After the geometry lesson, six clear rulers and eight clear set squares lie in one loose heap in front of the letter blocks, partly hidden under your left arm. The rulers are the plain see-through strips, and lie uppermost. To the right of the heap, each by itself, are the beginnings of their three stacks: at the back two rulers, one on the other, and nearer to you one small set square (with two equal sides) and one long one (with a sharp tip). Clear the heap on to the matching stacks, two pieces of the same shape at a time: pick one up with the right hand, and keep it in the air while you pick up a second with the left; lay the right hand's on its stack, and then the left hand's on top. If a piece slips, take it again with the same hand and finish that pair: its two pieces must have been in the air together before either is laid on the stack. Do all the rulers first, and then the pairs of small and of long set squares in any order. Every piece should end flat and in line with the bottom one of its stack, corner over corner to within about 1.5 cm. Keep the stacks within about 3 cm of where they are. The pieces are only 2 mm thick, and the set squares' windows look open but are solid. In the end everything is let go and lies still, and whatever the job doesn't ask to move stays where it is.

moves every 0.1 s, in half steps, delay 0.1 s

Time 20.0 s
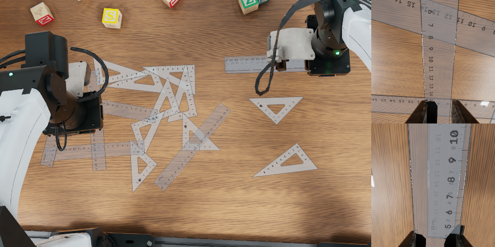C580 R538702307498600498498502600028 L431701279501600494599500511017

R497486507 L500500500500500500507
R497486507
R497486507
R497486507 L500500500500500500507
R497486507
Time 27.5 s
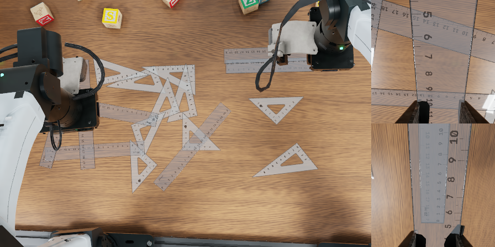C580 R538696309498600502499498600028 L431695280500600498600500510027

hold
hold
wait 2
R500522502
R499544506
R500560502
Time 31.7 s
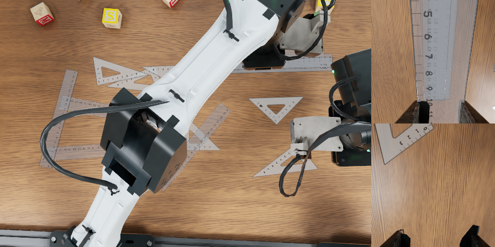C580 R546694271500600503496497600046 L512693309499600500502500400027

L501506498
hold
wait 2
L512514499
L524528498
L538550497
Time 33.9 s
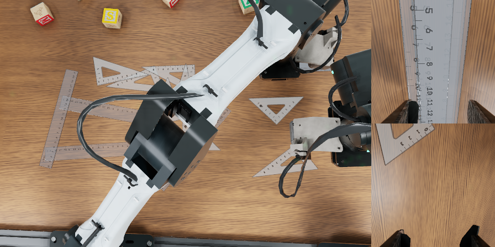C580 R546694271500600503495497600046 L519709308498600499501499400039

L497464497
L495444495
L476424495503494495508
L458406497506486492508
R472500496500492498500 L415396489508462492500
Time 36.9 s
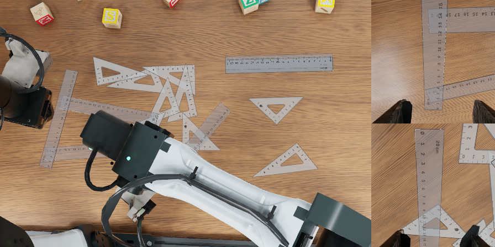C580 R472695261500600504423497564046 L412689282502600496597497478047

L496482509507502503500
L499488506
L499496502
hold
hold
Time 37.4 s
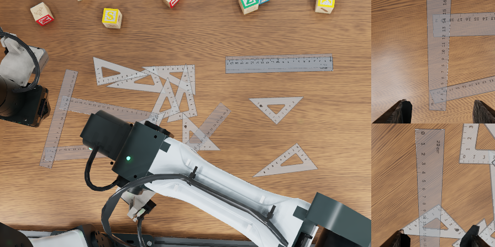C580 R472695261500600504423497564046 L411687284501600500597499477047

R508526506
R518550514
R525572511
R535582508497498495500
R527572502497498495500
R521562495497498495500
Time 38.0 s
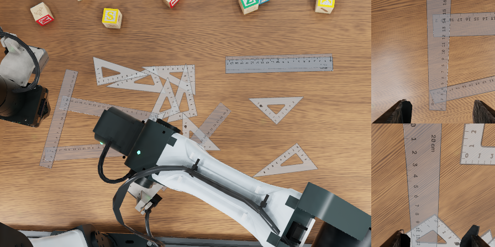C580 R473704264498600505423495563046 L411687284501600500597499477047

R515548494
R515540494
R515532494
R515528494
R515524494
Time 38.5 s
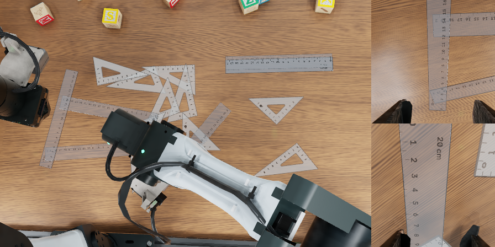C580 R474710264499600505422496563046 L411687284501600500597499477047

R515520494
R515518494
R515516494
R515516494497502497495
R515518494497502497495
R511512495497502497495
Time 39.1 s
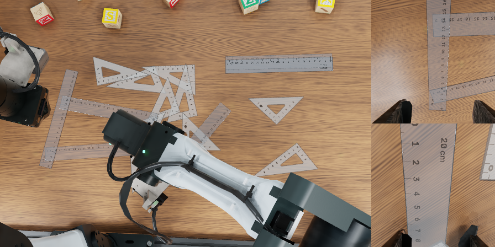C580 R475711264500600505422497563043 L411687284501600499597499477047

R507508496498500499495
R503504497500500500495
R502504500500500500495
R502504500500500500495
R500502500500500500495
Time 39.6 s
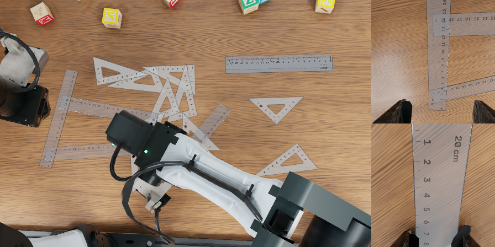C580 R476712263501600504422498563035 L411687284501600499597499477047

R500502500500500500495
R500502500500500500495
R500502502500500500495
R500502502500500500495
R500502502500500500495
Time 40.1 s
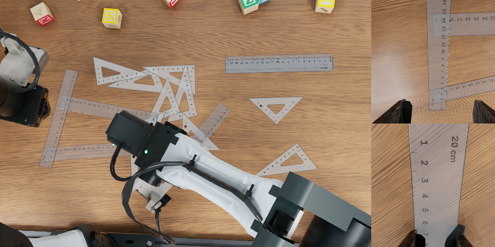C580 R476712263501600503422498563028 L411687284501600499597499477047

R500502502500502500495
R500502502500502500495
R500502502500502500507
hold
hold
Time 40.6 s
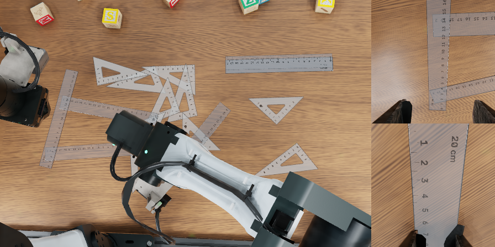C580 R476712263501600503422498563027 L411687284501600499597499477047

hold
R497494507
R493484512
R493470512
R490458511
R487434507
R483414506503498505500
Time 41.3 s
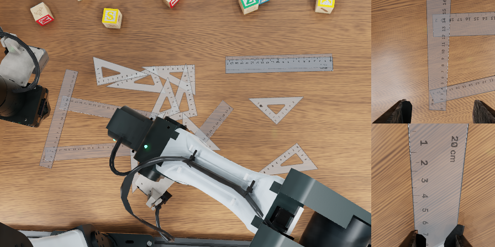C580 R477711264503600502423501564027 L411687284501600499597499477047

R493402524506508509500
R508394543507520513500
R542398581510544514500
R563406611510564516500
R581424625510572514500
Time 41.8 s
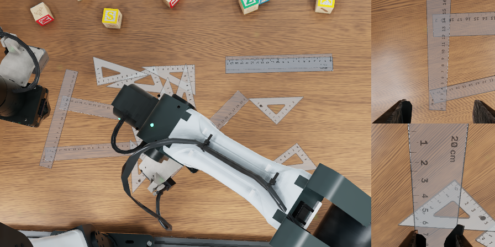C580 R484702271505600500433503574027 L411687284501600499597499477047

R587438623509570512500
R586446620509564512500
R586450620509562510500
R573454608509554510500
R561466593506548509500
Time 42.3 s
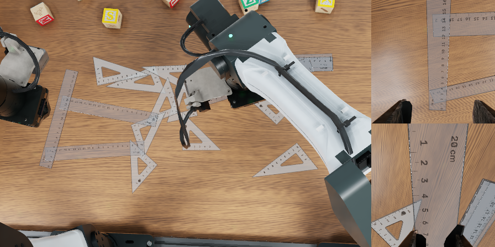C580 R508696300502600503479497598027 L411687284501600499597499477047

R540478565501538506500
R525482545499530504500
R504478526501518506500
R491476512503508505500
R485474506503504505500
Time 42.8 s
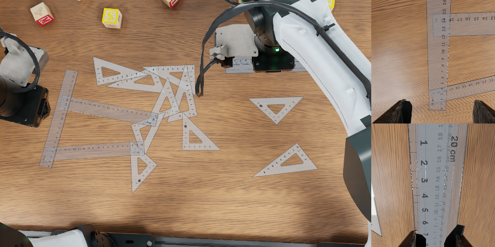C580 R516697309503600502497498600027 L411687284501600499597499477047

R485474506503502505500
R485474506503502505500
R485474506503500505500
R486480503
R492486500
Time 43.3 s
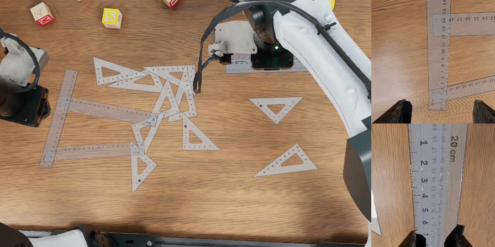C580 R516695310501600503499497600027 L411687284501600499597499477047

R496490499
R498492500
R499492502
R500494500
R500494500
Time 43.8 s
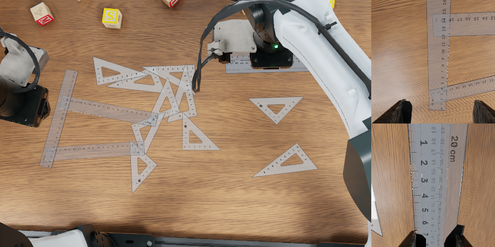C580 R515695310501600503499497600027 L411687284501600499597499477047

R500496500
R500496500
R500496500
R500496500
R500496500
R500496500
R500496500
R500496500
R500496500
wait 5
L501526498
L501552496
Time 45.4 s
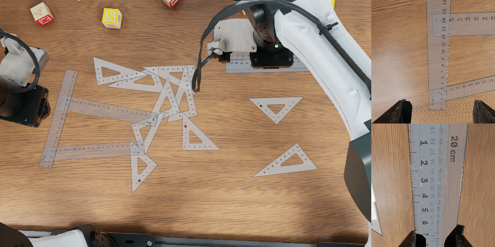C580 R515694310500600503499497600028 L411687284501600500597499477047

L503590487
L507618476493502497500
L508614473491502496500
L510600471489502496500
L507576478491502498500
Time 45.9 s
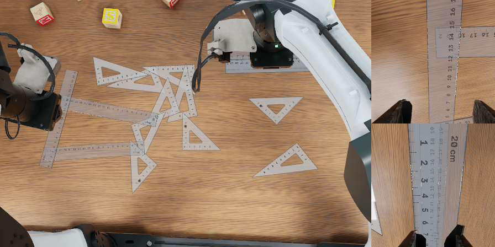C580 R515694310500600503499497600028 L411704284500600502597501477047

L506566480493502497500
L506556480493502497500
L508548480491502496500
L508534480491502498500
L506526482493502497500
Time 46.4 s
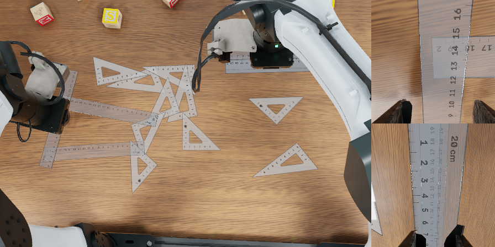C580 R515694310500600503499497600028 L411711284500600502597501477047

L506522482
L507520484
L507520484495502497495
L506520482495502497495
L505516485495502497495
